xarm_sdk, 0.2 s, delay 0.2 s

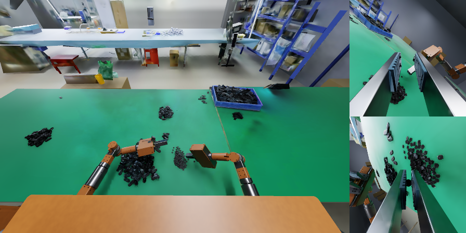R 411 -92 99, 33 68 -65, -33 -56 -76, 7. L 462 59 179, 24 -97 2, -77 -17 61, 20. Base. Camera 60 -1 835, 69 0 -72, 0 -100 0
right.set_servo_cartesian([410.6, -91.6, 98.9, -130.6, 2.3, -27.9])
right.set_gripper_position(66)
left.set_servo_cartesian([461.8, 59.3, 179.4, 87.9, -52.2, 15.3])
left.set_gripper_position(192)
base.move(0.0, 0.0, 0.0)

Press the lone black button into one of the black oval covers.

right.set_servo_cartesian([420.0, -72.9, 110.1, -123.3, 10.8, -30.5])
right.set_gripper_position(18)
left.set_servo_cartesian([461.8, 59.3, 179.5, 88.0, -52.1, 15.3])
left.set_gripper_position(193)
base.move(-0.1, 0.0, 0.0)
